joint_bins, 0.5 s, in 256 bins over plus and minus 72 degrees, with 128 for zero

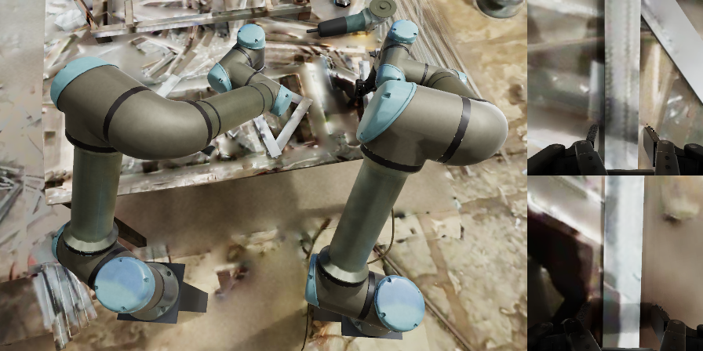R joints 76 -52 88 -126 -90 -196, 686 -339 13, 0 0 -100, 4 -100 0, 64. L joints 58 -54 90 -126 -90 -238, 631 70 21, 0 0 -100, 45 -89 0, 50. Camera -47 -3 1017, 38 2 -92, 6 -100 1

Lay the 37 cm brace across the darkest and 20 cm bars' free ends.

128 128 128 128 128 128 123 132 118 131 136 128 141 187
